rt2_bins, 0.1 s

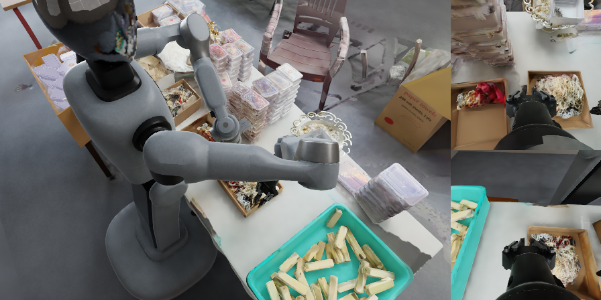R 279 -288 65, -44 -9 -89, -5 100 -7, 17. L 361 -73 64, 29 -2 -96, -3 -100 2, 18. Camera -106 -595 1220, 31 43 -84, 82 -58 1

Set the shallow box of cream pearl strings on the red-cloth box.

0 128 128 124 128 128 128 216 128 128 123 128 128 128 208
